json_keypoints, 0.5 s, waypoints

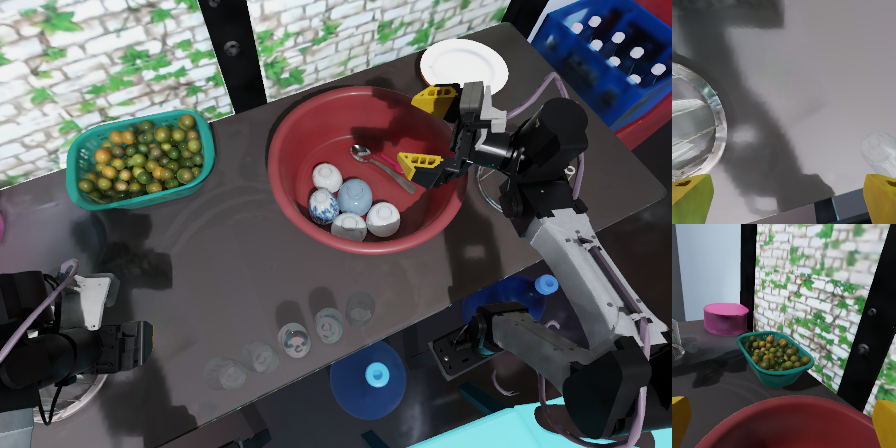R 316 -247 363, 64 77 5, 76 -64 11, 93. L 247 288 221, 29 -5 -96, -36 -93 -6, 77. Camera 41 4 808, 37 -17 -91, -41 -91 0
{"right": {"points": [239.0, -339.4, 357.9, 272.4, -210.9, 357.0, 358.8, -283.5, 369.7]}, "left": {"points": [212.4, 293.2, 335.7, 229.5, 242.4, 217.9, 264.2, 332.8, 223.9]}}

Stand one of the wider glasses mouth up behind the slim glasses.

{"right": {"points": [238.8, -339.4, 357.8, 272.3, -210.9, 356.9, 358.8, -283.7, 369.5]}, "left": {"points": [193.9, 439.7, 335.7, 252.1, 405.1, 225.1, 230.4, 501.0, 227.4]}}
